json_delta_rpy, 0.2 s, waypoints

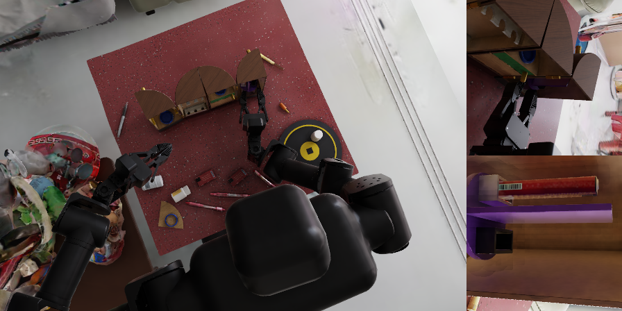R 489 -174 54, 93 -33 -15, -33 -94 0, 38. L 369 160 256, 32 -82 -47, -93 -37 0, 0. Camera 138 42 1349, 12 -5 -99, -38 -92 0

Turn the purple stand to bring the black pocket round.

{"right": {"position": {"x": -5.6, "y": 3.5, "z": 0.9}, "rotation": {"roll": -0.3, "pitch": -0.4, "yaw": 5.0}, "grip": 0.14}, "left": {"position": {"x": -0.2, "y": 0.0, "z": -0.2}, "rotation": {"roll": 0.0, "pitch": 0.0, "yaw": 0.1}}}
